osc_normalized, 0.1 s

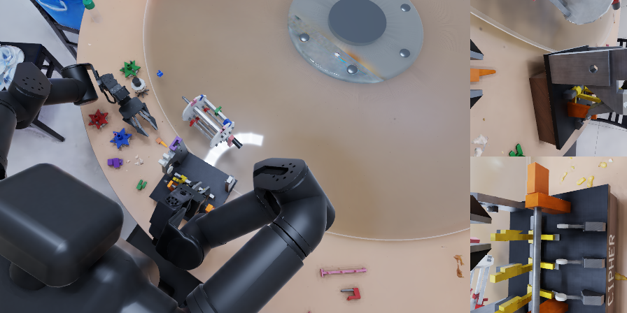R 253 -51 174, 56 0 -83, -1 100 0, 22. L 350 251 51, -23 -83 -50, -96 26 1, 32. Camera 162 -221 1010, 26 16 -95, 52 -85 0

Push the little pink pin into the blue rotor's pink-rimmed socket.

[0.067, -0.080, 0.000, -0.031, 0.000, -0.058, 0.17, 0.000, 0.000, 0.000, 0.000, 0.000, 0.000, 0.40]
